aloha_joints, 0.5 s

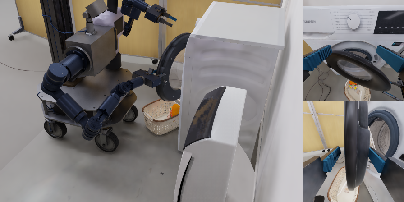R joints 147 -79 11 102 15 -23 -137, 409 73 524, 35 93 -11, 94 -35 0, 55. L joints -72 66 15 -124 -85 78 -100, 429 252 788, 93 2 -37, 2 -100 -1, 92. Camera 917 -1474 1426, -28 78 -56, 94 34 0
[-1.252, 1.157, 0.257, -2.156, -1.491, 1.369, -1.748, 1.00, 2.565, -1.383, 0.197, 1.779, 0.258, -0.399, -2.385, 0.60]

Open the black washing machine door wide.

[-1.252, 1.157, 0.257, -2.156, -1.491, 1.369, -1.748, 0.99, 2.514, -1.432, 0.215, 1.849, 0.232, -0.517, -2.409, 0.59]
